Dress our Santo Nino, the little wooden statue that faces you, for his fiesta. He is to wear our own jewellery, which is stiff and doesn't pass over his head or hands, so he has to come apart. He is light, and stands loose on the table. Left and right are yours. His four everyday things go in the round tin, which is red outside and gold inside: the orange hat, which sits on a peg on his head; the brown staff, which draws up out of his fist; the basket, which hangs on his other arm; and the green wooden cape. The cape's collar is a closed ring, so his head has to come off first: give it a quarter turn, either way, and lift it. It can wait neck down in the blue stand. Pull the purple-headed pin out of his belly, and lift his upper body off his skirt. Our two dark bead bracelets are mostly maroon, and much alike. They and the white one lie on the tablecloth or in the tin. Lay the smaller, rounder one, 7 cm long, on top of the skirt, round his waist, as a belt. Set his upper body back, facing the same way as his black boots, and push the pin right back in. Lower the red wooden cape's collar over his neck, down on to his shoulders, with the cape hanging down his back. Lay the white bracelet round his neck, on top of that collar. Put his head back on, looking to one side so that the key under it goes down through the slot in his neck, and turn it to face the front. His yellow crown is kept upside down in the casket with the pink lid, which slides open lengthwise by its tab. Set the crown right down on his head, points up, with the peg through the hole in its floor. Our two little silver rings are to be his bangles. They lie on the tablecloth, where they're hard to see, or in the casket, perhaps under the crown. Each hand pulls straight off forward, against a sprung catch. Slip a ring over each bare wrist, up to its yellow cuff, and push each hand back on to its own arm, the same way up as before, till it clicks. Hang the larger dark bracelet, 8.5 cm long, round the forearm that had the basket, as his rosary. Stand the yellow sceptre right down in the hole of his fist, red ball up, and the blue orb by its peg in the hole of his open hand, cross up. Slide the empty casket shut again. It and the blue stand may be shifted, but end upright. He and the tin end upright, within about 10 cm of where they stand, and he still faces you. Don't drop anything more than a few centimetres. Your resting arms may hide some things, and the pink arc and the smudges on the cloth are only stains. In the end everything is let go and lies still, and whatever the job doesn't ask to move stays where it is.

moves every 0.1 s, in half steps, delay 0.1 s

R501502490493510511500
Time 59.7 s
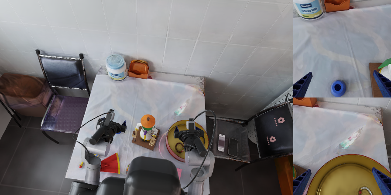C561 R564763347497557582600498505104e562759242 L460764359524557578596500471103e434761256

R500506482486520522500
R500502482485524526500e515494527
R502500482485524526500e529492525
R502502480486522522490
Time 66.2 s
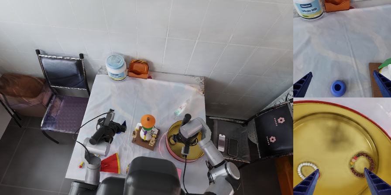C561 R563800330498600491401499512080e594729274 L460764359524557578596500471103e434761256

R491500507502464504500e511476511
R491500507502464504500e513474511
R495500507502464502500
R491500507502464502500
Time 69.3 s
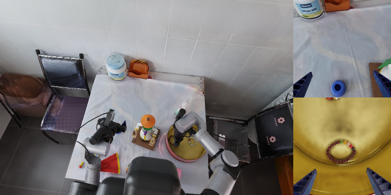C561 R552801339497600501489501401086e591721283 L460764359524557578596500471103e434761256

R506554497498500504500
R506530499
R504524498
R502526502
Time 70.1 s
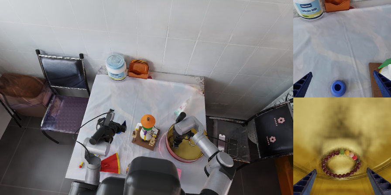C561 R552813339495600500489500401086e588726283 L460764359524557578596500471103e434761256

R502512500
R502514498
R502510498
R502510500
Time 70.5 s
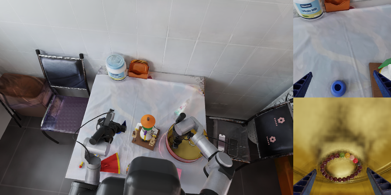C561 R552815339495600500489500401086e587726283 L460764359524557578596500471103e434761256

R502512500
R502508500500500500494
R502506500500500500494
R502506498500500500488
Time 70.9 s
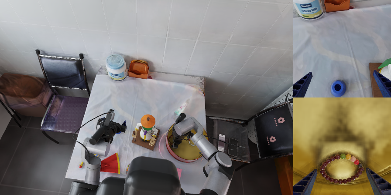C561 R552816340495600501490500401082e587727283 L460764359524557578596500471103e434761256

R502506498500502500488
R504504496500502500488
R506504495498502500488e498508496
R506502495498500498488
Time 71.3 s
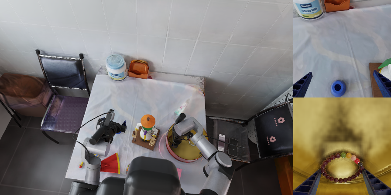C561 R552816339494600501490500401070e587727282 L460764359524557578596500471103e434761256

R504502498500500498494
R504502498500502500494
R504504498500502500494
R504504498500500500504
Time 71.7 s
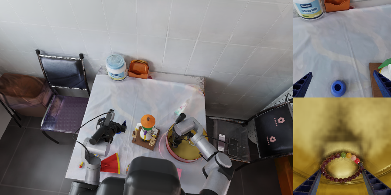C561 R552816339495600501490501401069e586728282 L460764359524557578596500471103e434761256

R504502498
R504502498
R504502498
R504504498
R504504498
R504502498
R504502498
R504502498
R504502498
R504502498
R502502498
R504456496
R504412496
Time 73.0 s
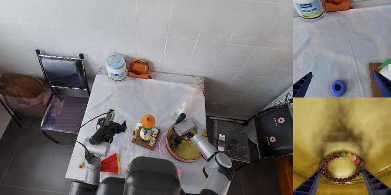C561 R553814338495600500489499401069e589726281 L460764359524557578596500471103e434761256

R512402479498490500500
R521414450496480502500
R528442439498482502500
R522460443500488502500
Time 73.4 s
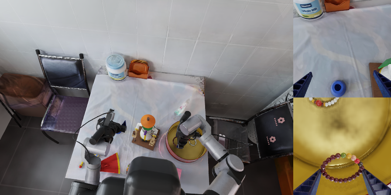C561 R557796330495600498498497400069e598720277 L460764359524557578596500471103e434761256

R520468442500490502500
R520468442502492502500e543488449
R520472440502492504500e542486443
R520474440502492504500
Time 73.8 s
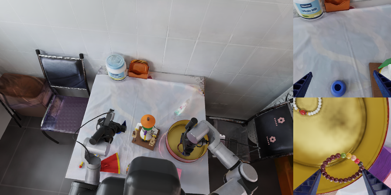C561 R562791316493600497505497400069e607716267 L460764359524557578596500471103e434761256

R513484466
R510484465502496502500
R517480448504494504500
R524478437504494504500
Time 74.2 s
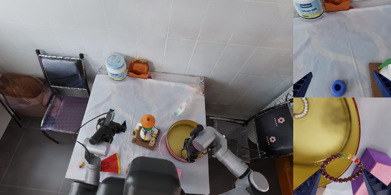C561 R566787307492600499508499400069e614711258 L460764359524557578596500471103e434761256

R512486463
R512494463502494500500
R516496446502490502500
R523498433502490502500
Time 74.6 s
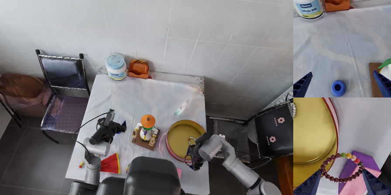C561 R570786296491600500513501401069e618704247 L460764359524557578596500471103e434761256

R520520442502488500500e511472449
R514540446500482498500e504498463
R511544453500482498500
R508552465500484498500
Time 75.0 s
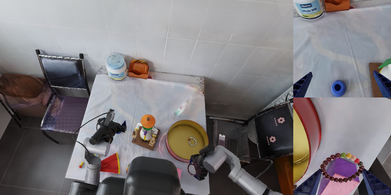C561 R573792285492600500524502403069e620701239 L460764359524557578596500471103e434761256

R505564475500484496500
R500562484498486496500
R499554488498488498500
R501546494500490498500
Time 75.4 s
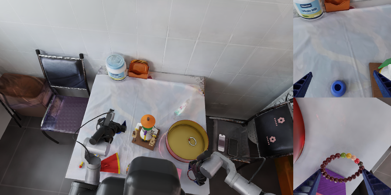C561 R574805281494600498535500406069e619707237 L460764359524557578596500471103e434761256

R501538494500494498500
R500528496500496500500
R498524500
R500520502
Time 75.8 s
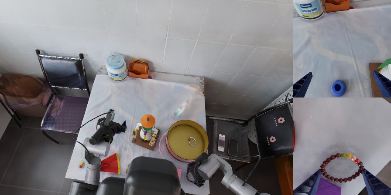C561 R575811280495600498538500408069e618712237 L460764359524557578596500471103e434761256

R498516502
R498514502e493518495
R498512502
R500510504
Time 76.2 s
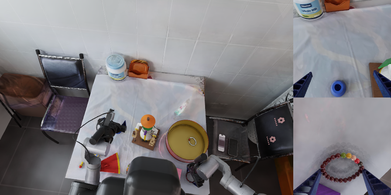C561 R574814279495600497538500408069e617715237 L460764359524557578596500471103e434761256

R501510506
R498510504
R498506504500498500514
R498502504502498500508
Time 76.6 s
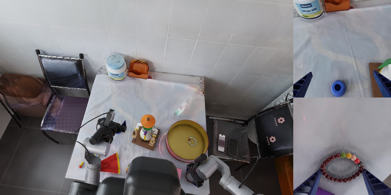C561 R575816279495600497539499408073e616716236 L460764359524557578596500471103e434761256

R498500504
hold
hold
hold
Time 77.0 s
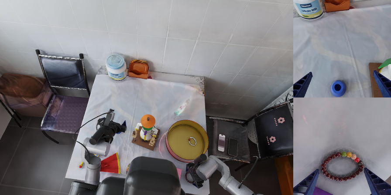C561 R574816280495600498539500408078e617715236 L460764359524557578596500471103e434761256

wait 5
R502476502
R502452504
R506430515500502500500
R506420523
R510408537502502498500
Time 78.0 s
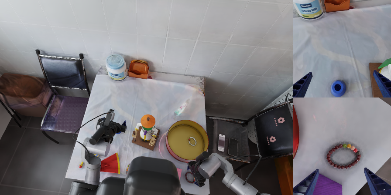C561 R575803282495600498538500407078e619708238 L460764359524557578596500471103e434761256

R511400543502504496500
R513412569504504496500
R517428587504506496500e493512545
R515458587504506498500e485532550
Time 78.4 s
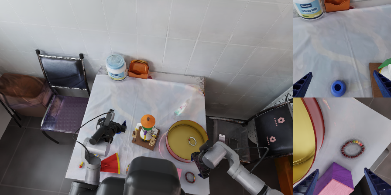C561 R578785295498600499535499406078e619703245 L460764359524557578596500471103e434761256

R510482577504504498500
R512494571
R509496545500502500500
R509506545500504498500
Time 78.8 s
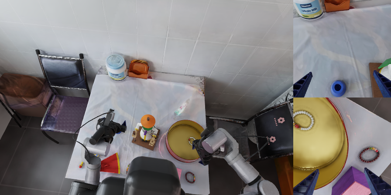C561 R580782309499600501533501406078e616709255 L460764359524557578596500471103e434761256

R512514557500504498500
R511516567500504500500
R511510543
R508520539500504498500
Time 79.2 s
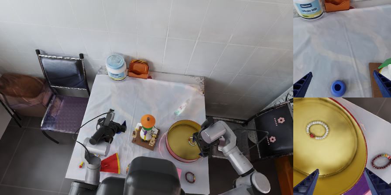C561 R582785320500600501531501405078e611712263 L460764359524557578596500471103e434761256

R513532551
R512534555498504500500e473510545
R510522539e481500532
R509522527
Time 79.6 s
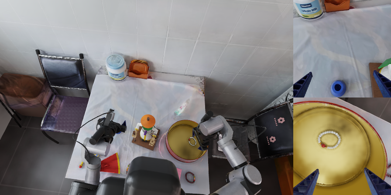C561 R585790330502600501529500404078e607714270 L460764359524557578596500471103e434761256

R505528524498502502500
R506526521
R506520517
R506516515
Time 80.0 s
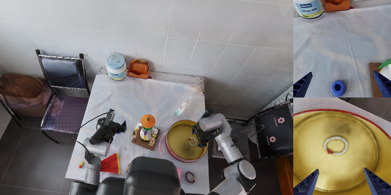C561 R586795335500600500528500404078e603716274 L460764359524557578596500471103e434761256

R503514512
R503512508
R503512506500502500500
R503510508
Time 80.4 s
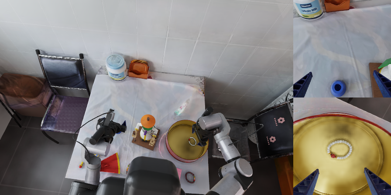C561 R587798337500600501528500404078e601717276 L460764359524557578596500471103e434761256

R503510508
R501510508
R500506502
hold
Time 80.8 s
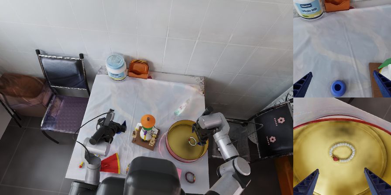C561 R587799338500600501527501404078e600717277 L460764359524557578596500471103e434761256

hold
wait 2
R500528498498496500500
R498550496498494500500
R497552492498494500500
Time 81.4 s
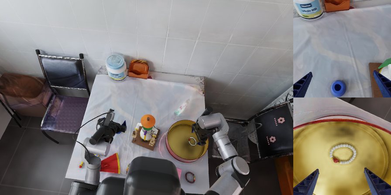C561 R587804338500600500530500405078e599719277 L460764359524557578596500471103e434761256

R500530496
R500524498500498500500
R500526498
R500528496500498500500
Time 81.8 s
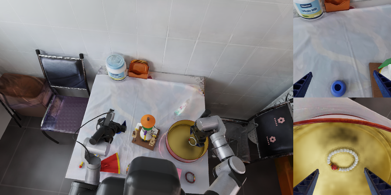C561 R586810338500600500532500405078e597721278 L460764359524557578596500471103e434761256

R500522496
R500514496
R500512498
R500514500
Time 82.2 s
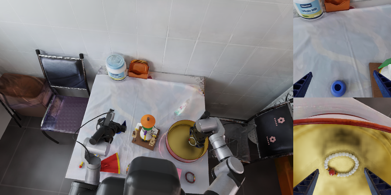C561 R586813338500600501533501406078e596723278 L460764359524557578596500471103e434761256

R500514498
R500510498
R500510498
R500512500
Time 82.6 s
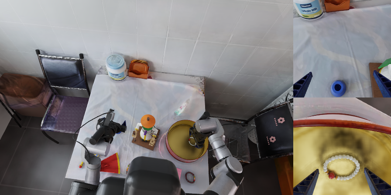C561 R586815338500600501533501406078e595724278 L460764359524557578596500471103e434761256

R500508498498498500494
R500504498498498500494
R500502498500500500488
R500502498500500500488
